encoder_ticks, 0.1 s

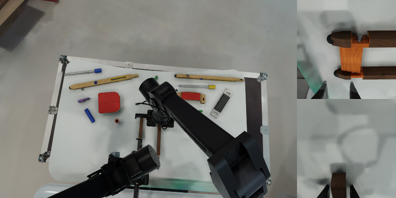R joints 38 136 98 -59 -6 38, 301 -33 14, -21 0 -98, 1 -100 0, 22. L joints -58 100 50 -24 6 -149, 155 4 62, -1 -30 -95, 100 0 -1, 24. Camera 226 3 759, 22 1 -98, 7 -100 0
2486,3596,3161,1379,1980,2484,22,1384,3190,2616,1779,2121,355,24

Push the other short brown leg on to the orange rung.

2486,3596,3163,1380,1976,2484,28,1384,3190,2616,1779,2121,355,24
